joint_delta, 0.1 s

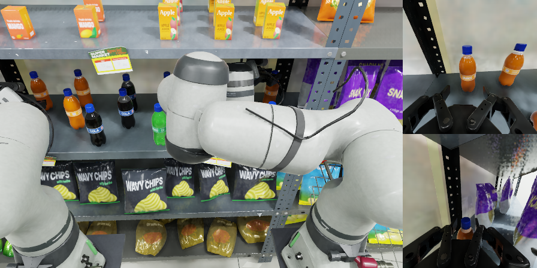R joints -99 -84 108 -118 -15 157 113, 673 -335 155, 50 -85 -17, -86 -51 0, 50. L joints -81 -85 121 -125 23 201 70, 621 603 69, 92 -10 -38, -10 -99 0, 88. Camera -328 13 690, 76 -5 -64, -5 -100 2

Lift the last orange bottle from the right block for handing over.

R495497499505500501500500 L510503502491504499502501
